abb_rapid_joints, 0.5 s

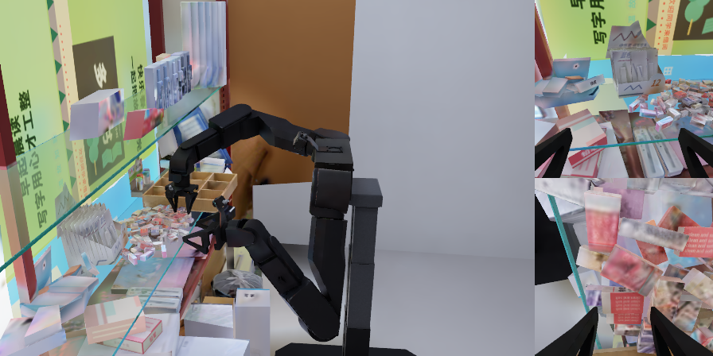R joints -99 23 113 -74 -94 30 67, 625 -93 41, 2 8 -100, 98 -20 1, 48. L joints 4 -20 17 136 33 -2 -58, 496 280 142, 98 -15 -9, -15 -99 0, 99. Torso joints 100. Base. Camera 165 1639 806, 9 -94 -34, -100 -9 0
T_ROB_R: MoveAbsJ [-99.2,23.5,112.5,-74.2,-94.0,30.1,67.0], vmax, fine, tool0;
T_ROB_R: g_MoveTo 48.1;
T_ROB_L: MoveAbsJ [4.2,-20.4,17.5,136.2,33.4,-2.1,-57.9], vmax, fine, tool0;
T_ROB_L: g_MoveTo 99.4;
Set_torso [100.0];
Set_base [0.0,0.0,0.0];

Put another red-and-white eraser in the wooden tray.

T_ROB_R: MoveAbsJ [-98.2,23.2,112.6,-74.0,-93.2,30.0,66.9], vmax, fine, tool0;
T_ROB_R: g_MoveTo 48.7;
